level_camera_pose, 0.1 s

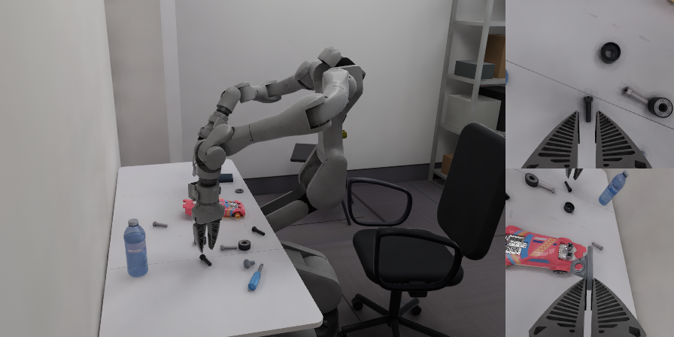R -232 646 1817, -41 75 -52, -84 -53 -10, 9. L -154 765 1349, -7 99 11, 81 0 59, 29. Camera 829, 0 34 94, 100 0 0
R442661704459575448416447490009 L462691587493599511581500559029

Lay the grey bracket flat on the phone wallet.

R442661704459574447415447493000 L462691587493599511581500559030
